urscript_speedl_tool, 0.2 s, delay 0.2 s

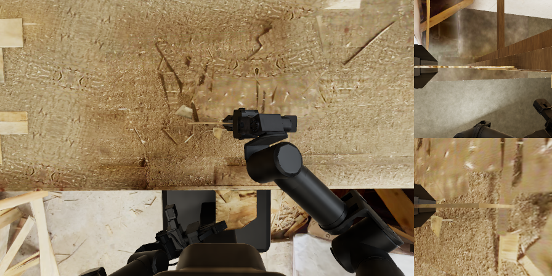R 47 816 -34, -43 90 -1, 0 -1 -100, 3. L 31 871 -384, 93 -1 36, 0 -100 -1, 3. Camera 865, -2 99 -10, 100 2 0

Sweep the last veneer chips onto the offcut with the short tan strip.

speedl(in_tool([-0.078, -0.112, 0.039, -0.22, 0.04, -0.54]), a=5) # right
rq_move(255) # right
speedl(in_tool([0.000, 0.000, 0.000, 0.00, 0.00, 0.00]), a=5) # left
rq_move(255) # left
